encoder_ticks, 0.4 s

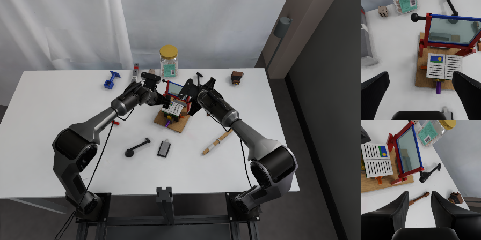R joints 15 91 -72 -23 39 -15, 394 -119 227, 66 11 -74, 67 -55 51, 32. L joints -27 106 -86 10 44 -20, 411 54 180, 51 -18 -84, -33 -94 1, 99. Camera -142 -38 951, 50 -1 -87, -1 -100 1
2219,3088,1225,1783,2486,1877,32,1746,3254,1074,2162,2546,1821,99

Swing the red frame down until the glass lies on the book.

2208,3162,1192,1748,2462,1856,32,1817,3234,1091,2167,2529,1837,100
